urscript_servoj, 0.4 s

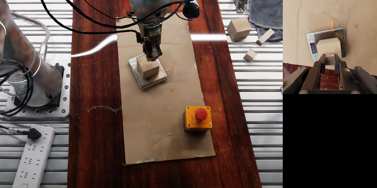R joints 6 -3 19 141 -2 55 12, 385 66 130, 2 0 -100, 26 -96 0, 18. Camera 365 -354 843, -1 37 -93, 100 1 0
servoj([0.1013, -0.0492, 0.3364, 2.4685, -0.0359, 0.9539, 0.2078])
rq_move(208)

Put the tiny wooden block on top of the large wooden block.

servoj([0.1051, -0.0946, 0.3284, 2.4887, -0.0612, 1.0047, 0.2240])
rq_move(255)
